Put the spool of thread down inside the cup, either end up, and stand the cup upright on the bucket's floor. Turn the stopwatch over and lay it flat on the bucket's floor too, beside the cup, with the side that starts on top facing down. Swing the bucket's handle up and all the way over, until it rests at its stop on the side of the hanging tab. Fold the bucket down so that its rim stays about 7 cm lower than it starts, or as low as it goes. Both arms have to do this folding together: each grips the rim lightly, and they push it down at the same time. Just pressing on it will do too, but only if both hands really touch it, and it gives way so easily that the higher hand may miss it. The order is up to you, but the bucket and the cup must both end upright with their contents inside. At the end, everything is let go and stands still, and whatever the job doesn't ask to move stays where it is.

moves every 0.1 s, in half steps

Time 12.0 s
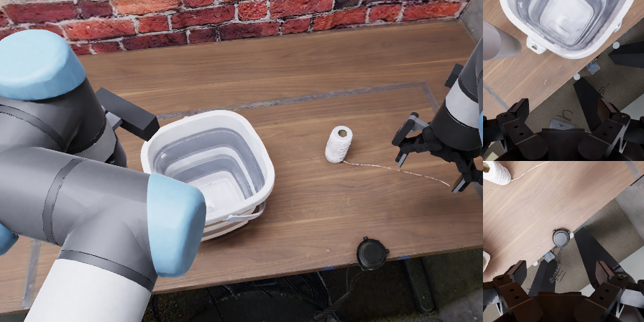C557 R575650338497600495585500447085 L454642320503600504585499447085

R495504503498508502460
R491510507493516505460
R478520515485534510460
R469528520480546513460
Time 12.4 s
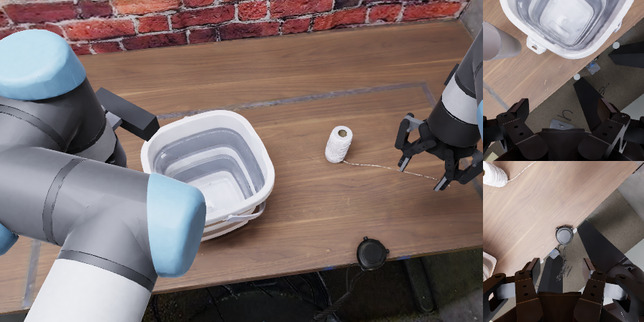C557 R573652340492599490577500436048 L454642320503600504585499447085

R458536529470562514460
R451542532464568513460
R445544537456572508471
R445544537457572506487
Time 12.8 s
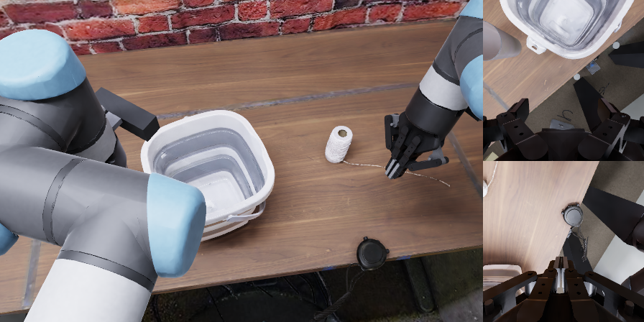C557 R564659347478594475543486411002 L454642320503600504585499447085

R442542539453570502500
R440542540450568499500
R438542542446566495500
R437542544445564492500
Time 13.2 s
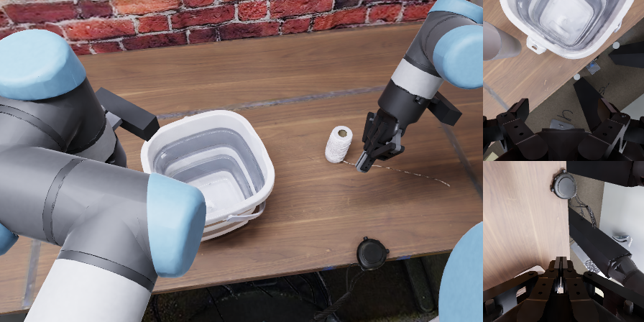C557 R553666354464584459502457410001 L454642320503600504585499447085

R436542544443562488499
R433542545439558486499
R431540547438554481499
R429540549436552479499
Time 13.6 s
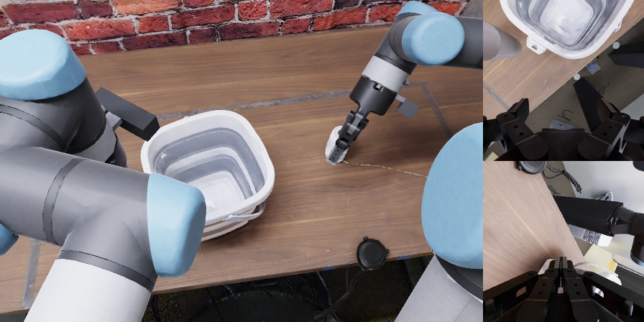C557 R543673362454571447471432433001 L454642320503600504585499447085

R429540549435550473499
R429540549435548471499
R426540553434544469499
R424540552434542469499
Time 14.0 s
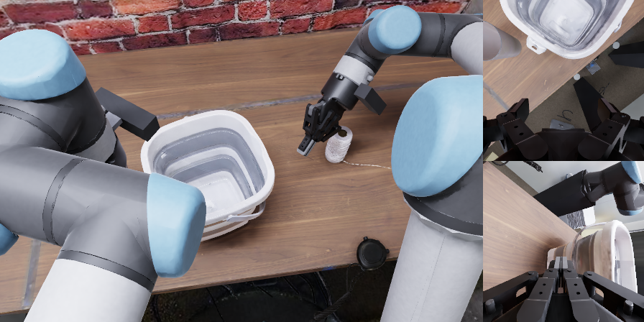C557 R530680372447556436443421478001 L454642320503600504585499447085

R424540554432538465499
R424538554432536463499
R422538556431532460499
R422538556431530460499
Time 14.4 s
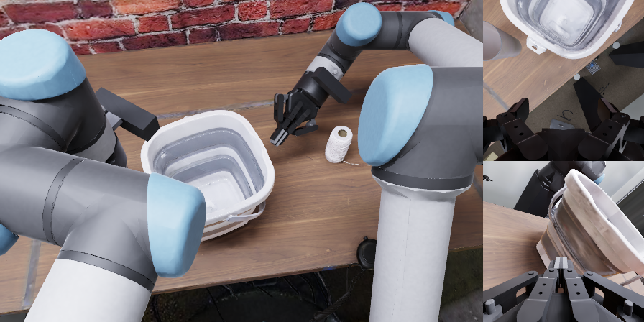C557 R517686383442540429426437525001 L454642320503600504585499447085

R419540558431526458499
R419540558431526456499
R424536552437520459499
R433532545445518462499
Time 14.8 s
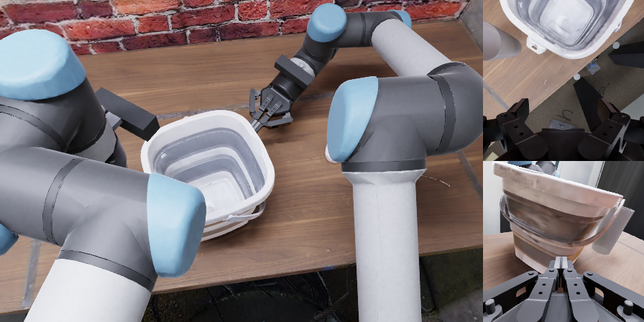C557 R501694395438523425421481559001 L454642320503600504585499447085

R452524530461510473499
R465520517472508480499
R483512506485502492499
R492508501492502497499
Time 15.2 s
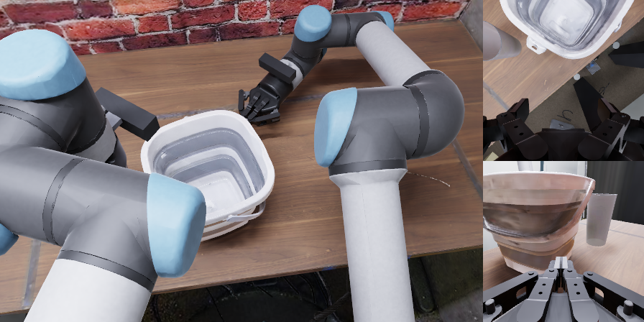C557 R496696399437518424423500564001 L454642320503600504585499447085

R498502498
R499502496
hold
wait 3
R493500493
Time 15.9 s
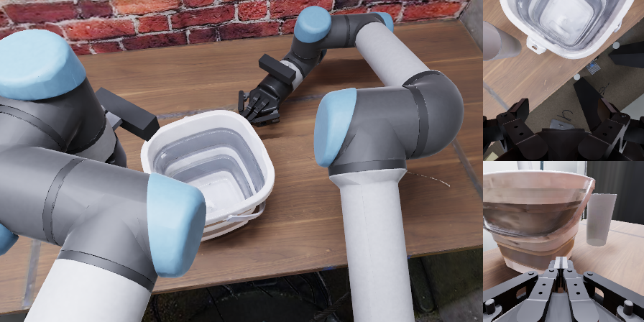C557 R496697399437517424423500564001 L454642320503600504585499447085

R487502488
R479504477
R472504470
R467502461
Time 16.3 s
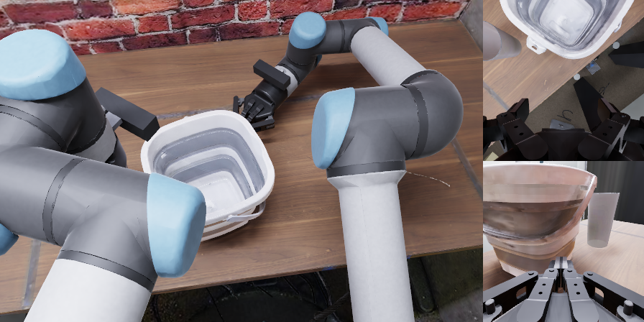C557 R492698395437517424423500564001 L454642320503600504585499447085

R465500461
R472498468
R479496475
R490492486
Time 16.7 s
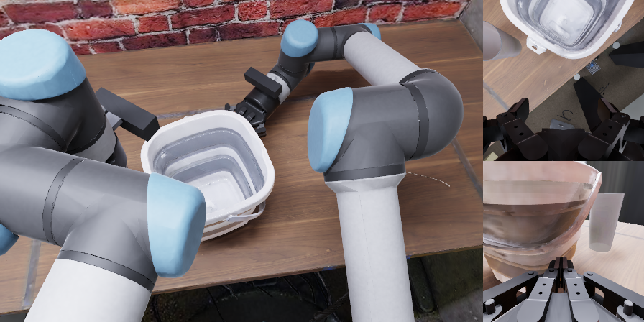C557 R487698389437517424423500564001 L454642320503600504585499447085

R497486494
R507476505
R515468508
R524462513
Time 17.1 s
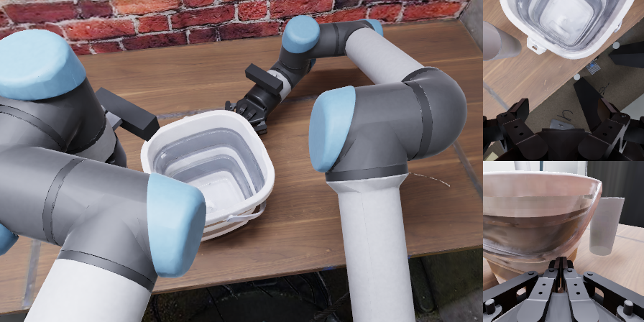C557 R488694389437517424423501564001 L454642320503600504585499447085

R530458516
R532452518
R528448518
R524446515
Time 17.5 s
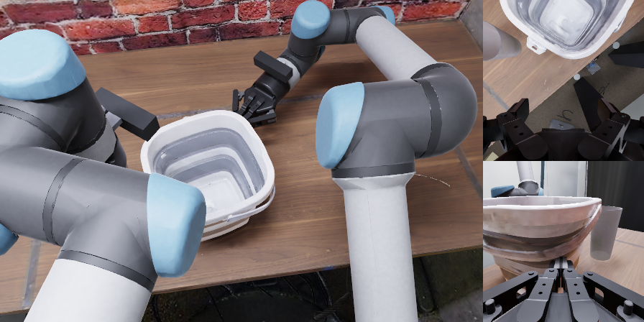C557 R493686391437517424423501564001 L454642320503600504585499447085

R520444515
R517442510
R511442508
R505442505
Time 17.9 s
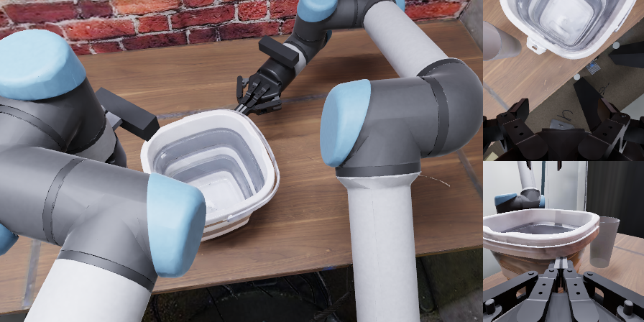C557 R495677393437517424423501564001 L454642320503600504585499447085

R501442504
R496442501
R490442497
R487448494
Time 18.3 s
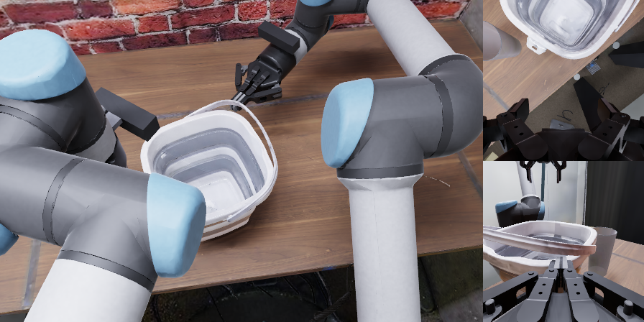C557 R494667392437517424423501564001 L454642320503600504585499447085

R485454494
R486468496
R488476496
R494486497
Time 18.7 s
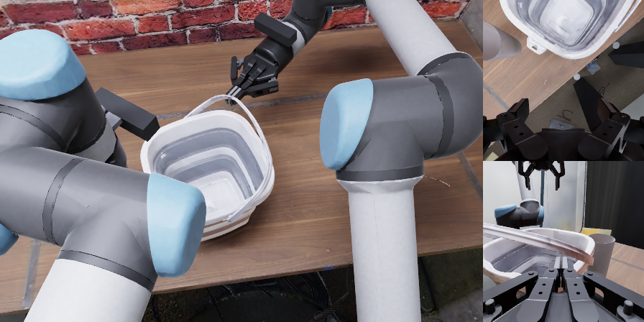C557 R492662392437517424423501564001 L454642320503600504585499447085

R498490500
R500494500
R500496500
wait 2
R500500498 L484498498
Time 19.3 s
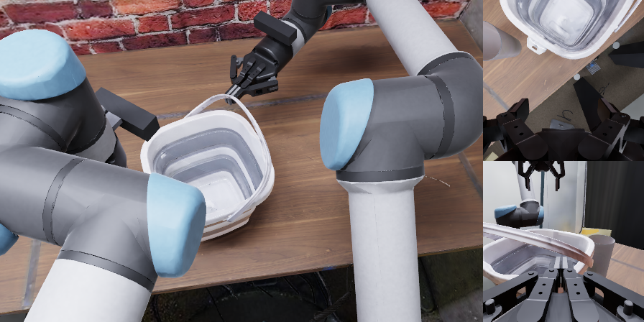C557 R492662391437517424423500564001 L454642320503600504585499447085

R503502496 L470494496
R512504487505500495499 L435486491
R521504479508502489499 L411480490
R535500462513506482499 L381474484
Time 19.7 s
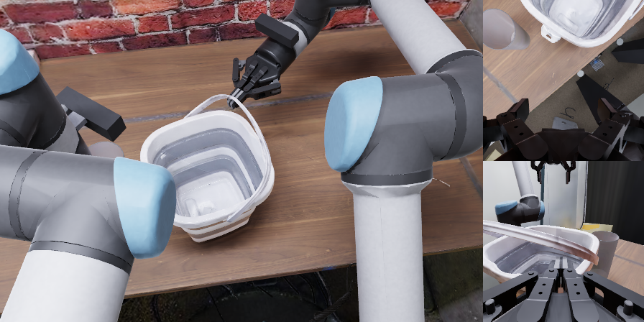C557 R494662388437523425424501565001 L441640318503600503585500447085

R543494449515510478499 L371472480
R547490438518512474499 L386474478
R545490436518512472499 L408480481
R536488442516510474499 L447488489
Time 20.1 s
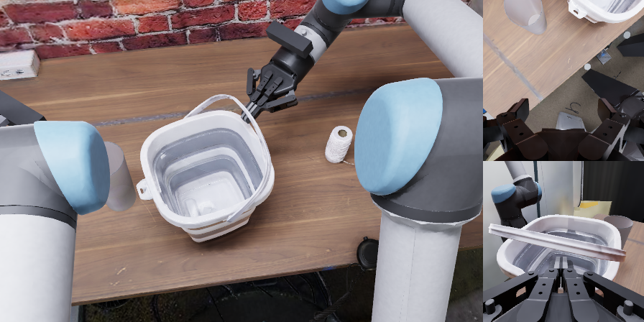C557 R501661377438541433429506570001 L422636314503600503585499447085

R527486451515510478499 L468492496
R509476467513508482499 L492496501
R497470475513508482499 L496496501
R478460483513508476499
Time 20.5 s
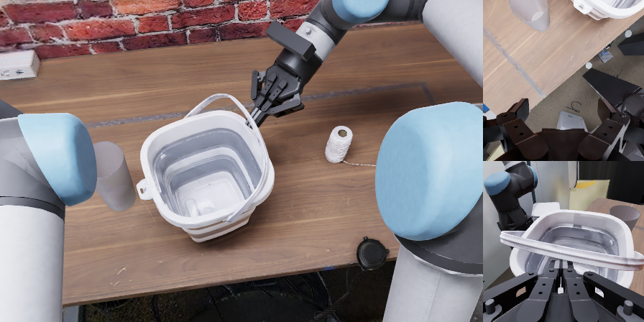C557 R502656371441554440434509574001 L419635314503600503585499447085

R465456479518510472499
R449454475523514465499
R440458470525516461499
R432468466526516459499
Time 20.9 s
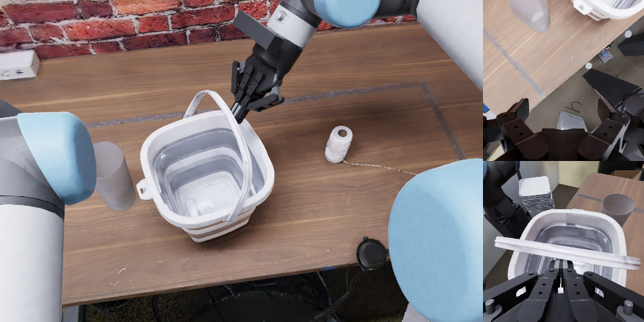C557 R493647367451574455443511581001 L419635314503600504585499447085

R426476464526516459499
R424492463528516459499
R422500463528518459499
R422516463528518459499
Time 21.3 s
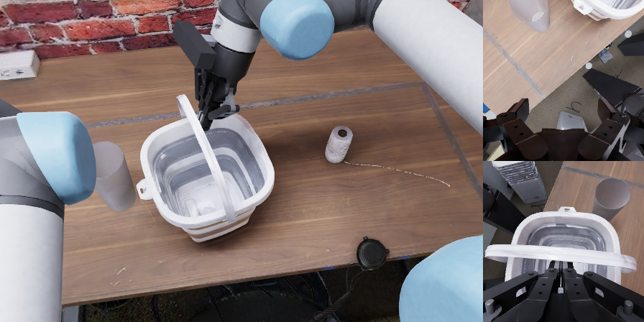C557 R479645360469591474455509589001 L419635314503600504585499447085

R424524463528518457499
R434530469525516463499
R441532476523514467499
R460522484517510478499
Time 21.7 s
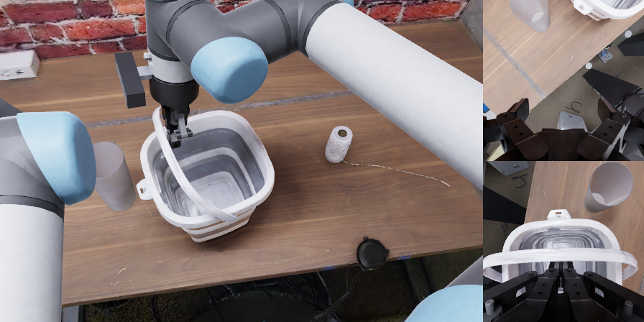C557 R468650355489599492465504594001 L419635314503600504585499447085

R473512490512506484499
R492490499505504493499
R499474504
R498464514500500498499
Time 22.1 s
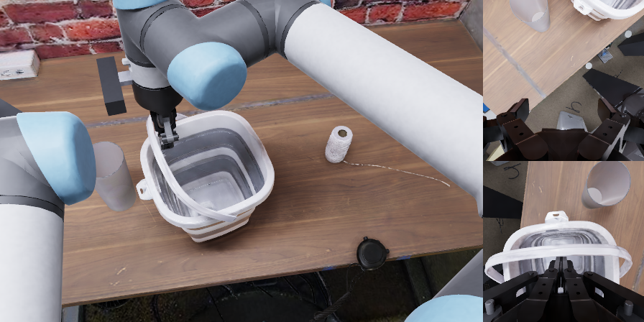C557 R466647354494600496468502595001 L419635314503600504585499447085

R491460521503500496499
R478468531505502495499
R467478534505504493499
R465494532503504492499
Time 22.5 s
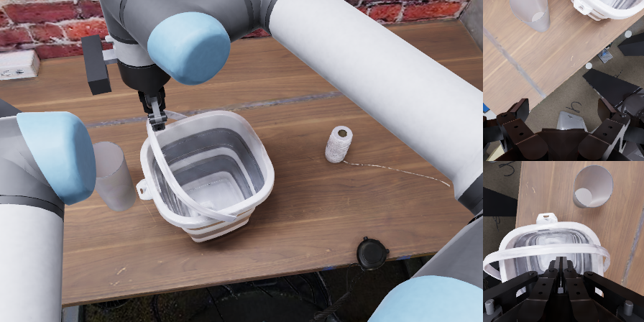C557 R462641359497600499469500595001 L419635314503600504585499447085

R470500526503502492499
R482504516
R489504509
R496506501
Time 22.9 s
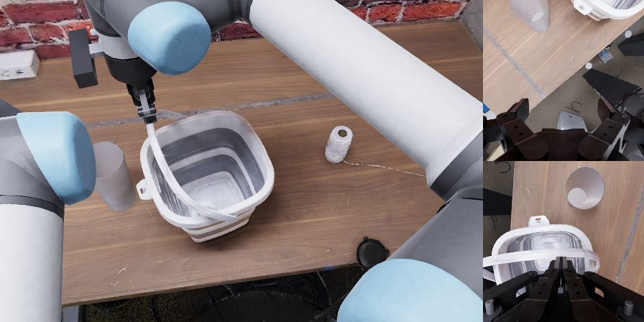C557 R459640362500600500470500595001 L419635314503600504585499447085

R498506502
R500506502
R500506502
R500506502
R500504502
hold
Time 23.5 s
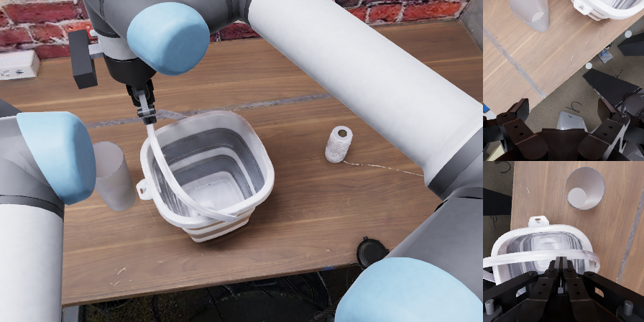C557 R458641362500600500470500595001 L419635314503600504585499447085

hold
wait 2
R500506500 L500500500500500500465
R500510500 L500500500500500500465
R494522497 L500500500500500500466
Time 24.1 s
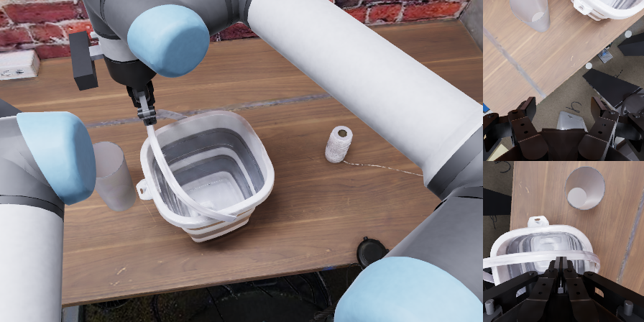C557 R458642362500600500470500595001 L419635314503600504585499447061

R489530494 L500500500500500500481
R479542489
R474548486
R466554483
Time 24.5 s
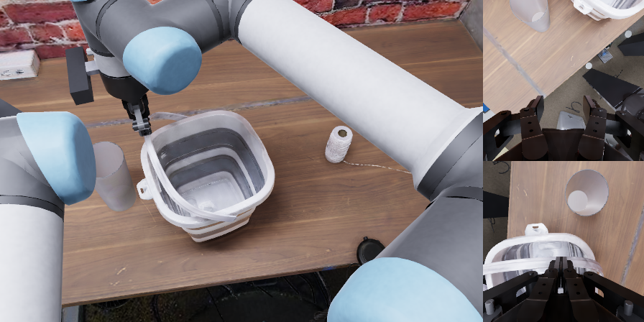C557 R455648361500600500470500595001 L419635314503600504585499447050

R464554483
R466556483
R470558484
R478556487
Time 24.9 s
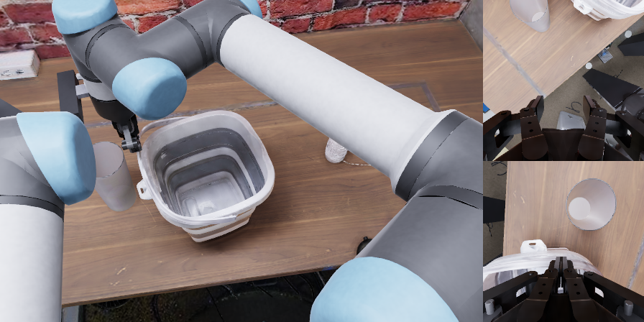C557 R449658358500600500470500595001 L419635314503600504585499447050

R482554487
R489546490
R491542493
R495534495
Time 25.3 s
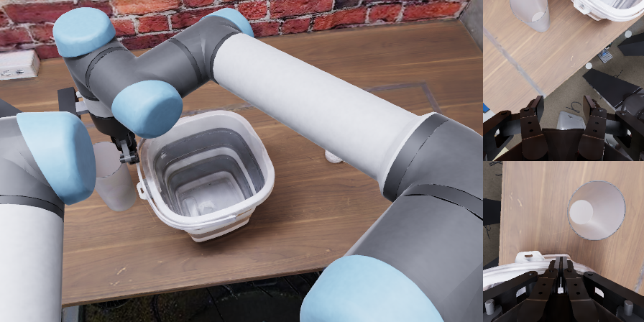C557 R447666357500600500470500595001 L419635314503600504585499447050

R497528495
R499516494
R499510496
R499490496 L504502501500504500500
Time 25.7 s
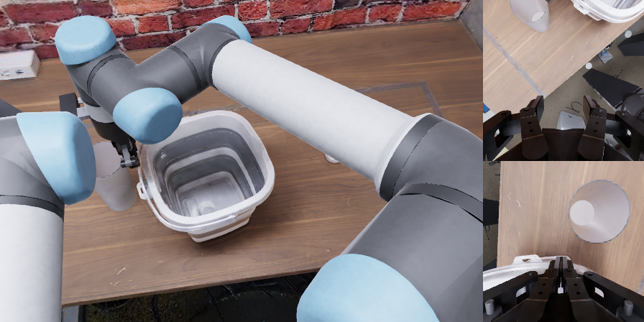C557 R446669357500600500470500595001 L419635314503600504585499447050

R500474498 L508504503500508500500
R517456508500512500499 L521512509500526500500
R534448519500522500499 L535520513500540502500
R570456538500542500499 L554532519500562502500
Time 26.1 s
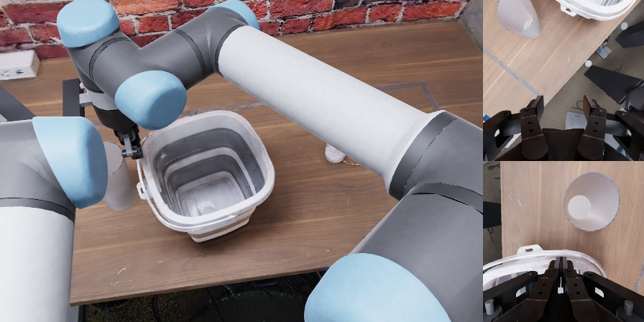C557 R450662359500600499479501598001 L424637316503600503574500432050

R592468551502554500499 L564538523499572504500
R618486565502570500499 L571542526500582502500
R628494570502576500499 L573544526501582504500
R635502573500580500499 L573544526502584502500
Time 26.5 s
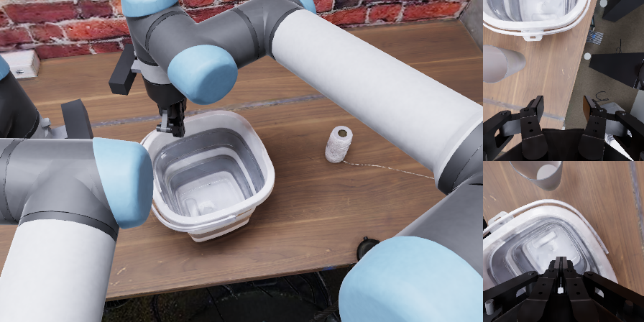C557 R471660371501600500522500598001 L436645321502600502532501405050

R635502573500580500499 L573544526499584504500
R622502565500572500499 L573544526500586502500
R610500555502566502499 L575546528500584502500
R577500539502546502499 L577546529500584502500
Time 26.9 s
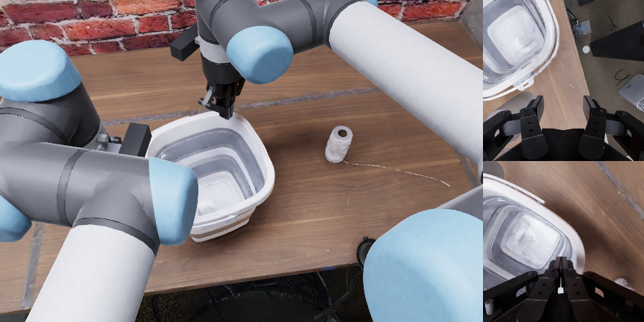C557 R492661382500600499562500579001 L449652326502600501478501402050

R557500526502534500499 L577546529499584504500
R527498512500516500499 L569542524499576504500
R514498504500508500499 L560538518500566502500
R502496500 L543528512498544502500
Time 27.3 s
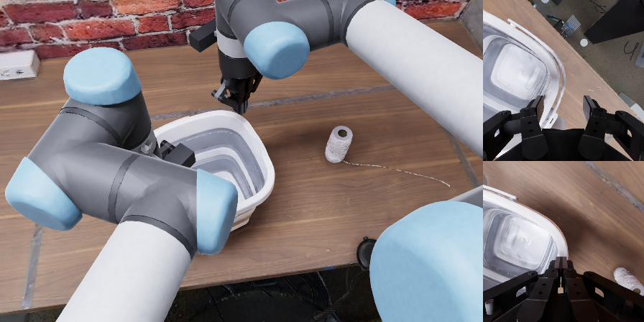C557 R497661385500600499570500572001 L461659330501600500437501422050

R502496500 L529522508498530502500
L514512504500514502500
L506506501500508500500
hold
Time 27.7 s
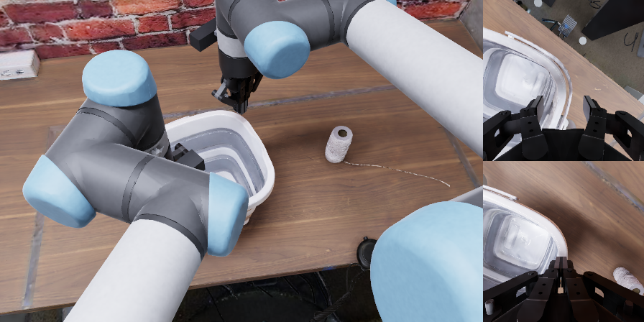C557 R497661385500600500570500572001 L464660331500600500430500428050

hold
hold
hold
R502502500500500500540 L500504500
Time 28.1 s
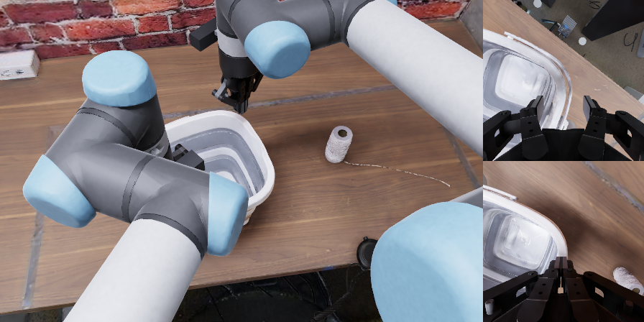C557 R498661385500600500570500572001 L464661331500600500430500429050

R502504500500500500540 L500504500
R500508500500500500540 L500508500
R500510498502500500535 L500512498
R500518498502500500523 L500520498
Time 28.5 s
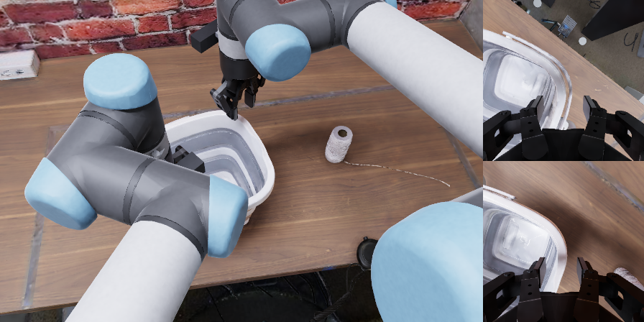C557 R498662385500600500570500572045 L464662331500600500430500429050

R500522498500500500510 L502524498
R498528500 L502530500
R498534500 L500532500
R500536500 L500532500
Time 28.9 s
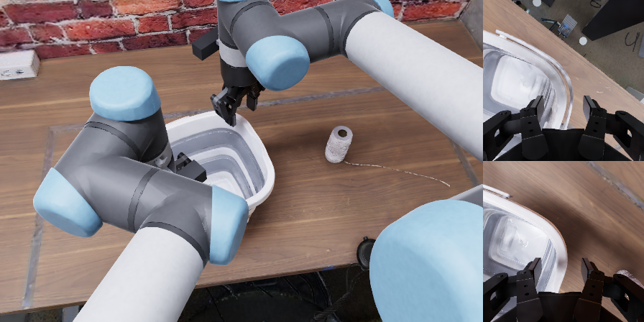C557 R498666385500600500570500571050 L464667331500600500430500429050

R500534500 L500530500
R500524500 L500522500
R498518500 L498514500
R498510498 L498506500
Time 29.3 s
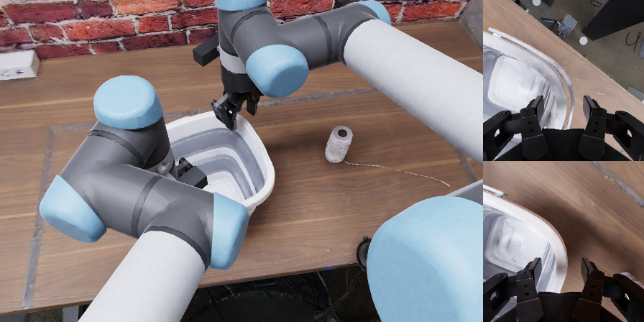C557 R498669385500600500570500571050 L464670331500600500430500429050

R498510498
R498508498
R498506500
R498506500
R498506500
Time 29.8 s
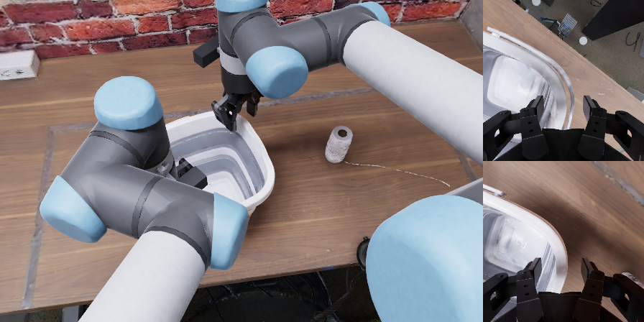C557 R498670385500600500570500571050 L464671331500600500430500429050

hold
hold
hold
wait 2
R500500500500500500465 L500500500500500500473
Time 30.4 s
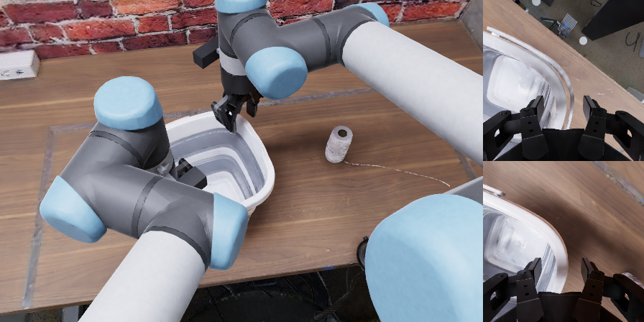C557 R498671385500600500570500571050 L464671331500600500430500429050

R500500500500500500465 L500500500500500500473
R500500500500500500466 L500500500500500500474
R498500500500500500481 L500500500500500500490
R500500500 L498502500
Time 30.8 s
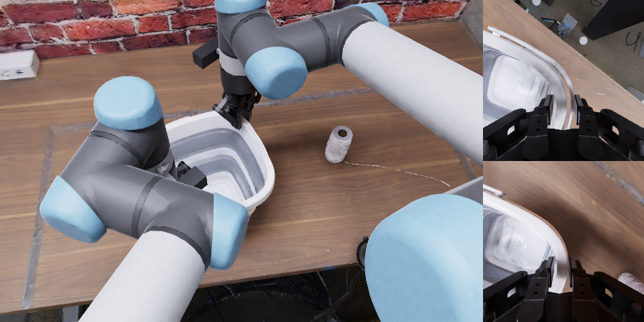C557 R498671384500600500570500572019 L464671331500600500430500429026

R500502500 L498504500
R500510500 L500510500
R500516500 L500518500
R500528500 L500528498
R500534500 L500536498
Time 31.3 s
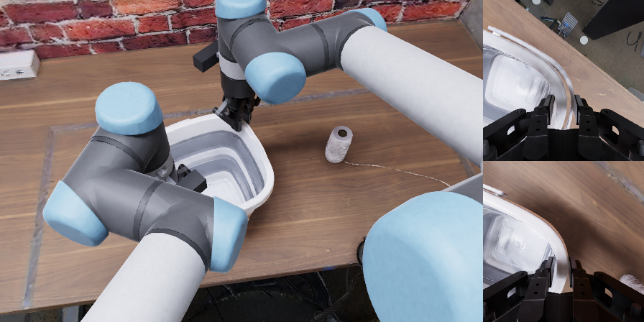C557 R498674385500600500570500572019 L464674331500600500430500429026

R500542500 L500542498
R500542500 L500544498
R500544498 L500544498
R500542498 L500542498
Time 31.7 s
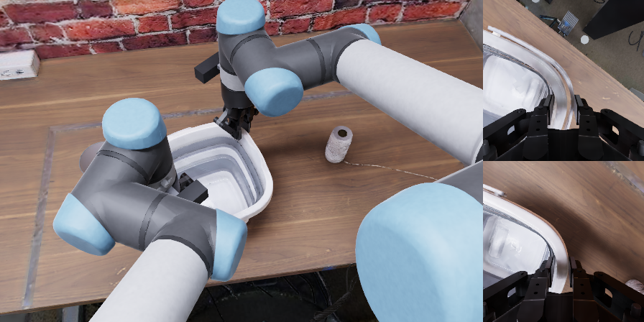C557 R498681385500600500570500572019 L464682331500600500430500429026

R500540498 L500540498
R500538500 L500538498
R500530500 L500530498
R500522500 L500522498
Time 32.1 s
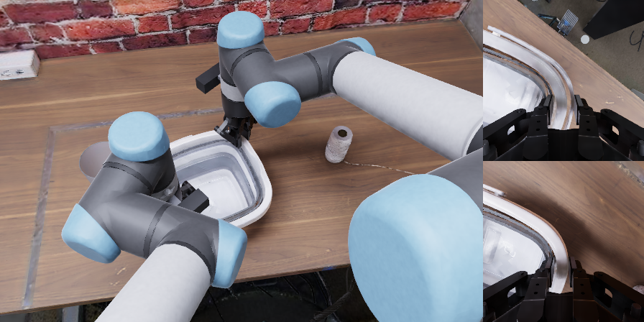C557 R498688384500600500570500572019 L464688331500600500430500429026

R500512500 L500510498
R502506500 L502506498
hold
hold
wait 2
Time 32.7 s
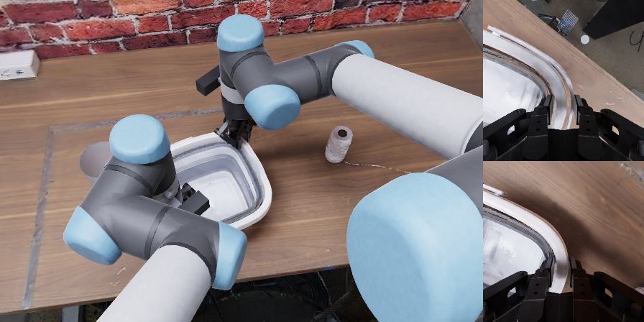C557 R498689384500600500570500572019 L464689331500600500430500429026

R502498500502502500540 L500498500500502500540
R502498500502502500540 L500498500500502500540
R500486502500502500540 L502486500500500500540
R500474502500500500540 L502474502500500500540
